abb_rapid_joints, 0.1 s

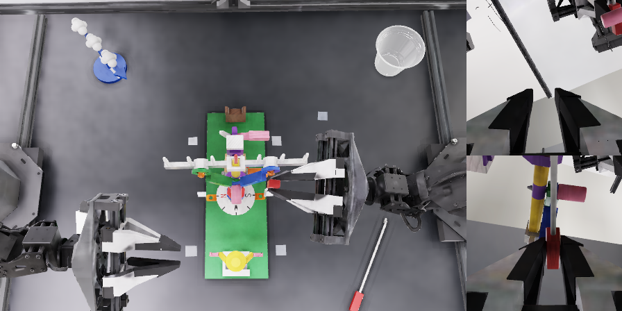R joints 11 -3 59 15 -72 161, -39 -62 271, 4 96 26, -98 9 -16, 9. L joints -35 -14 53 -48 -47 -118, -129 78 270, -3 -100 -5, 90 -5 44, 18. Camera -156 -7 800, 29 1 -96, -1 -100 -1
T_ROB_R: MoveAbsJ [11.5,-3.2,59.1,14.7,-72.2,161.4], vmax, fine, tool0;
T_ROB_R: g_MoveTo 9.4;
T_ROB_L: MoveAbsJ [-34.5,-14.2,52.9,-47.8,-46.6,-118.5], vmax, fine, tool0;
T_ROB_L: g_MoveTo 17.6;

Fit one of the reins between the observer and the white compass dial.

T_ROB_R: MoveAbsJ [10.5,-0.3,58.4,14.1,-74.1,162.8], vmax, fine, tool0;
T_ROB_R: g_MoveTo 0.0;
T_ROB_L: g_MoveTo 18.1;
